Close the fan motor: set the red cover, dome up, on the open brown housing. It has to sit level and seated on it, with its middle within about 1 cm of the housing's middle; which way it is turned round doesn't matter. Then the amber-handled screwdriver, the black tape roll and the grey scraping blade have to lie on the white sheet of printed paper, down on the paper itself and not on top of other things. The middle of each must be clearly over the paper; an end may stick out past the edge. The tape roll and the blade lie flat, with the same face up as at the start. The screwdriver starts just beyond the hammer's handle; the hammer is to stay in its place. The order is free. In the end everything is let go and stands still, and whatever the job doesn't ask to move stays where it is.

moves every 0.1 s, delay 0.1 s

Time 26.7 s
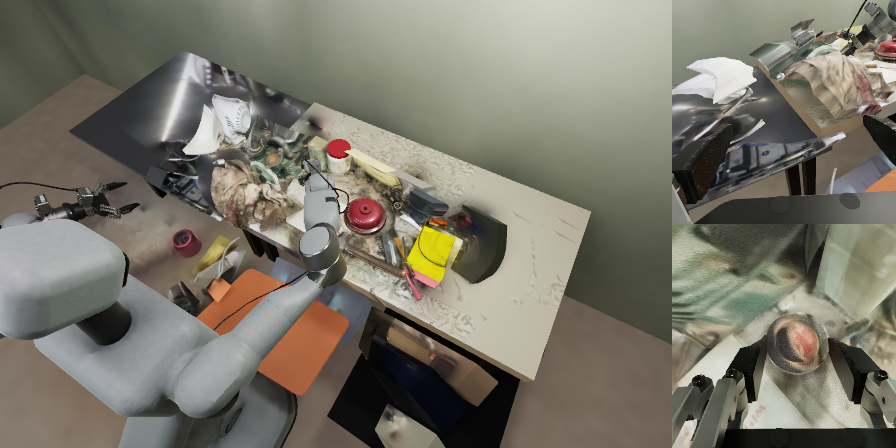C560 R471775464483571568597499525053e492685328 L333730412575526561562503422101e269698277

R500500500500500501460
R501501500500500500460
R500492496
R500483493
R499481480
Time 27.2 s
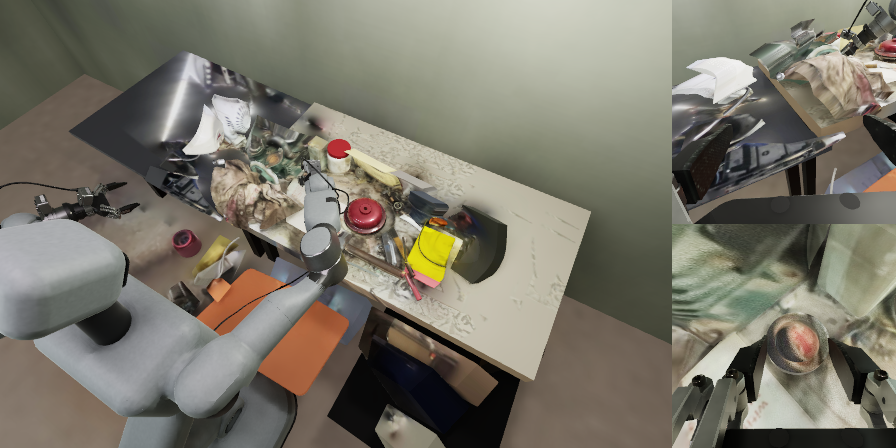C560 R472773463483571568597499525053e494684326 L333730412575526561562503422101e269698277

R496485468
R493493459e533493466
R490495457e531498465
R490504465
R491512473
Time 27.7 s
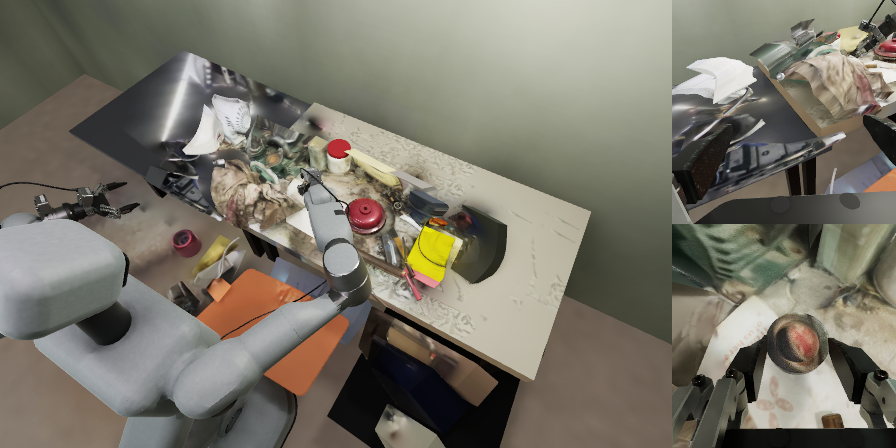C560 R472769446484571569597499524053e507680313 L333730412575526561562503422101e269698277

R494515485
R498516492
R498509497
R499503499
hold
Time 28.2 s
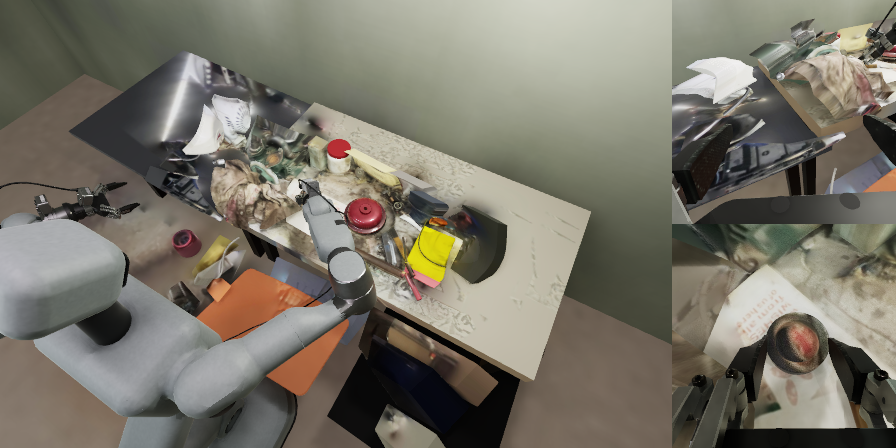C560 R470774441483571568597500525053e510681310 L333730412575526561562503422101e269698277

hold
R500500500500500500514
R499500500500500500512
R499489500500500500510
R500479499
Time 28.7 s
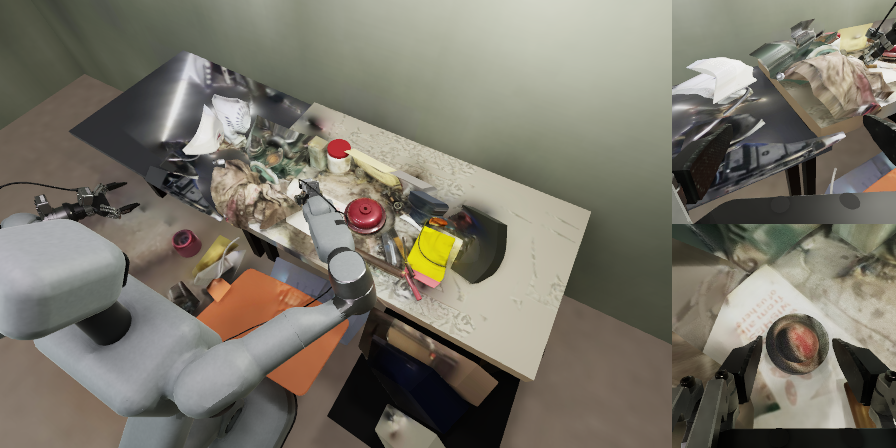C560 R470774440483571568597500525062e510680309 L333730412575526561562503422101e269698277

R506465487498497498500
R512460474496493496500
R520459462494489495500
R525464453492487493500
R533476448491485491500
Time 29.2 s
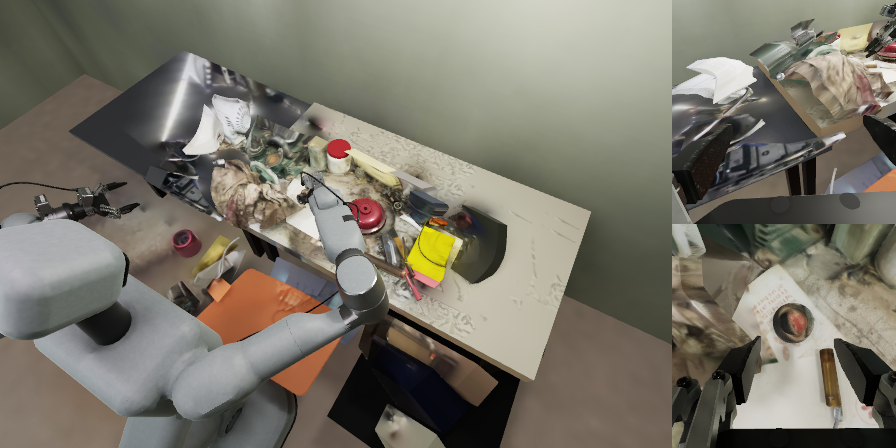C560 R476758428479577560593496537064e514667300 L333730412575526561562503422101e269698277

R534485446490483491500
R539494444488484491500
R540495446488484490500
R541495446489484490500
R541495446489484490500
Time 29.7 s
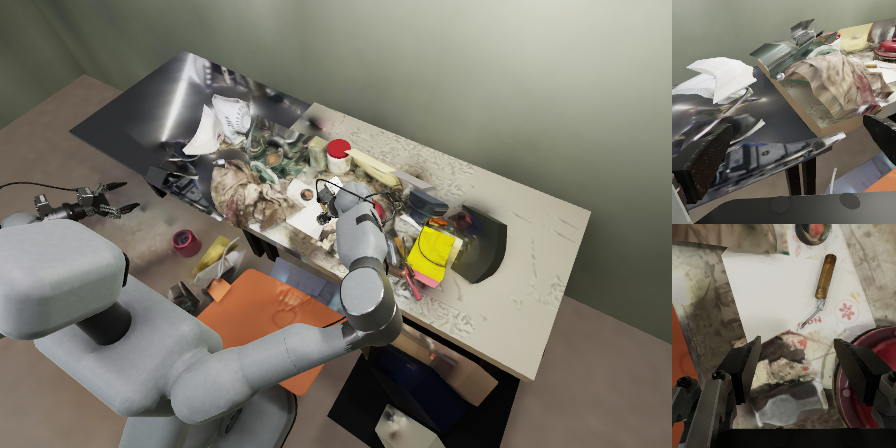C560 R493753398478591535575493566064e516652287 L333730412575526561562503422101e269698277

R542496446489484490500
R540496447489484491500
R539504450490486492500
R537512454491488493500
R530524462494492495500e509513487
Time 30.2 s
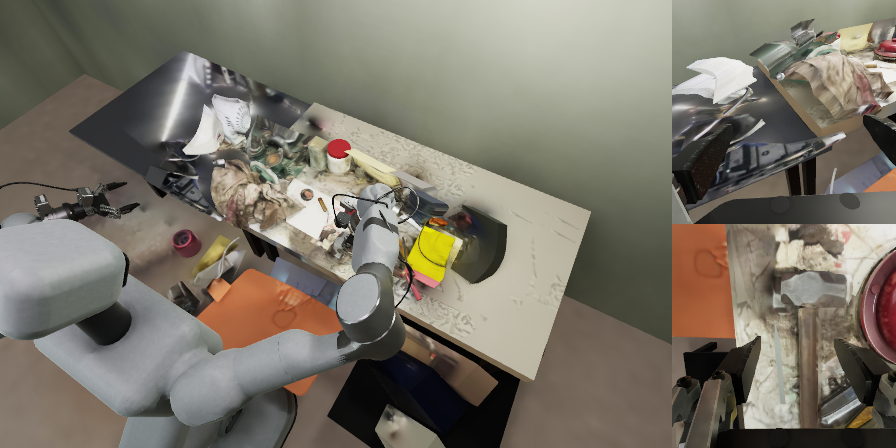C560 R513753371487599511550497586064e515645280 L333730412575526561562503422101e269698277

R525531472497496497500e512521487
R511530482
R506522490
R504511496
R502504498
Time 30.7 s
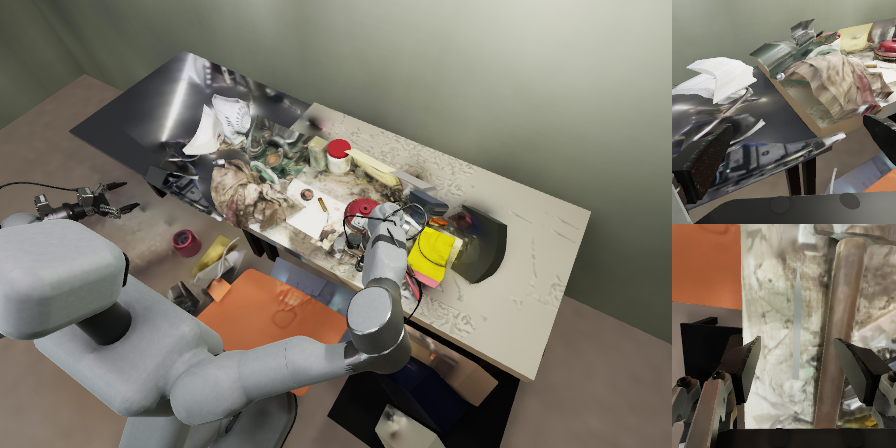C560 R522765360490599506545499589064e518650277 L333730412575526561562503422101e269698277

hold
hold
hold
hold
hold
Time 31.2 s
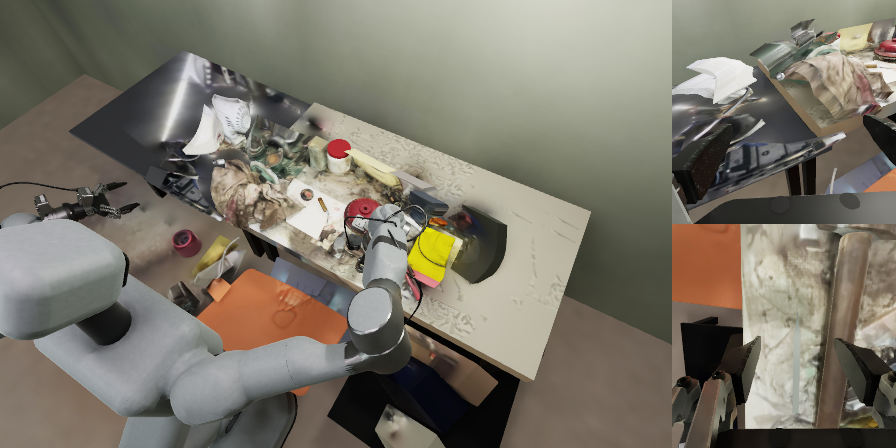C560 R522766360490599505545500589064e518650277 L333730412575526561562503422101e269698277

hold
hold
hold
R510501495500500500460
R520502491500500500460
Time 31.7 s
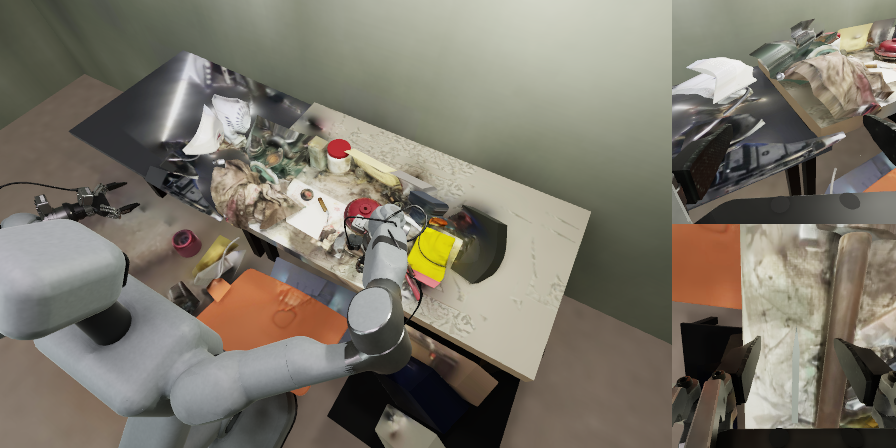C560 R523765360490599506544499590053e519651276 L333730412575526561562503422101e269698277

R532504484499500500469
R539505480499500500488
R532515484
R520525490e506519498
R507523494e505517500
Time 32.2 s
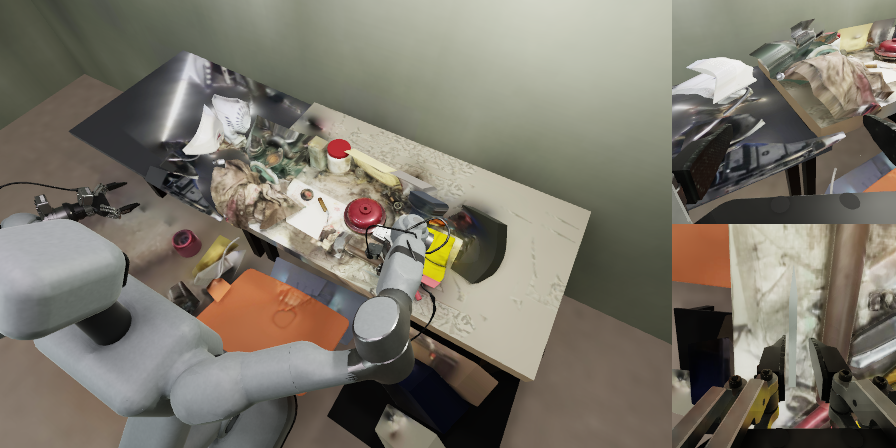C560 R537770353490599506545499590022e520654273 L333730412575526561562503422101e269698277

R500517498
R499509501
R499505500
R499503501
R499503501
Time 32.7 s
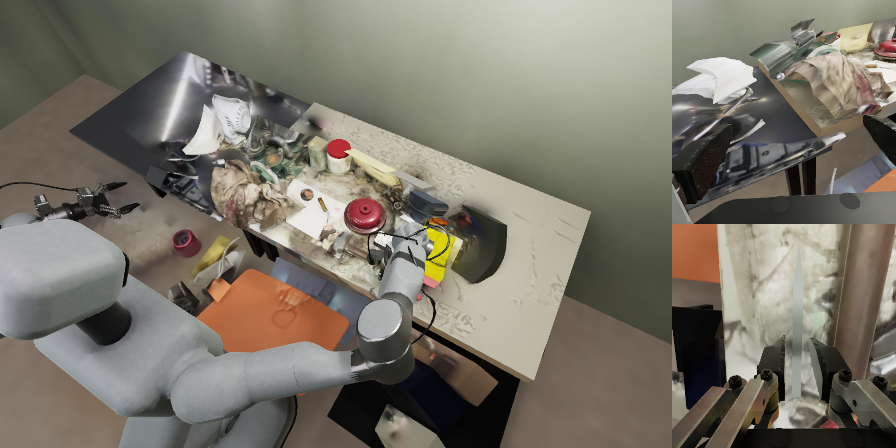C560 R538776352490599505545500589022e521659274 L333730412575526561562503422101e269698277

R499502500
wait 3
R499502501
R499503501
R500504500
R500500500
